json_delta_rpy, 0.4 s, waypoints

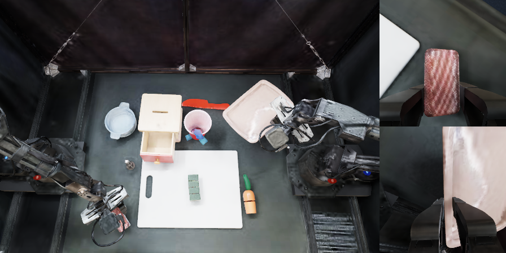R 115 -291 175, 22 20 -95, 70 64 30, 11. L -171 226 18, -35 -24 -90, -60 80 2, 37. Camera -208 -20 933, 38 1 -92, 1 -100 0

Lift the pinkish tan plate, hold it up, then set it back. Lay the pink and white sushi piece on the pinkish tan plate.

{"right": {"position": {"x": -35.8, "y": 99.9, "z": 35.3}, "rotation": {"roll": 0.6, "pitch": -0.2, "yaw": 5.2}, "grip": 0.00}, "left": {"position": {"x": 0.0, "y": 0.1, "z": 0.0}, "rotation": {"roll": 0.1, "pitch": 0.0, "yaw": 0.1}, "grip": 0.35}}
